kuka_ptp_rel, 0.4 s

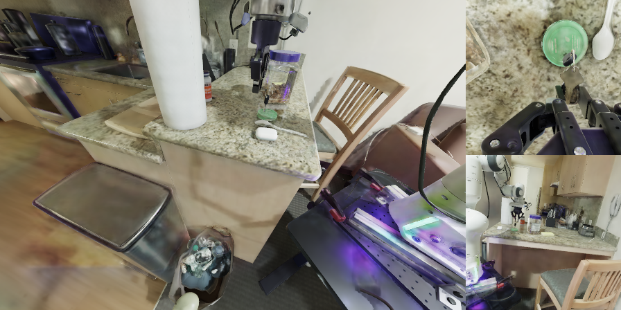R joints 11 5 16 -117 0 121 -14, 502 258 89, -2 0 -100, -64 77 2, 23. Camera 97 571 239, 64 -38 -67, -47 -88 6

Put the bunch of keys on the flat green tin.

PTP_REL {A1 -0.59, A2 -2.08, A3 0.00, A4 -6.02, A5 0.73, A6 4.01, A7 -1.07}
GRIP(0.0)
